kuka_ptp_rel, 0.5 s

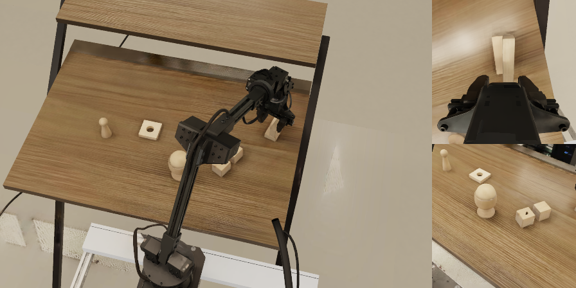R joints -20 30 -11 2 71 0, 380 -145 66, 1 0 -100, -37 -93 -1, 37. Camera -420 -183 1182, 54 11 -84, 21 -98 0

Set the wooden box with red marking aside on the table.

PTP_REL {A1 -0.35, A2 1.77, A3 -3.08, A4 -0.01, A5 1.45, A6 -1.03}
GRIP(36.6)
